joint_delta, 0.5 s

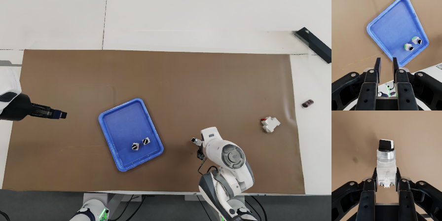R joints 20 -9 7 -148 3 142 -34, 395 -195 57, 4 2 -100, 87 -50 3, 29. L joints -4 -8 1 -98 -15 89 13, 509 352 353, -5 -26 -97, -21 -94 26, 21. Camera 448 7 870, 15 -2 -99, 1 -100 2

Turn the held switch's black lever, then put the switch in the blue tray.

R530465508567573461488471 L489536514461375545676499
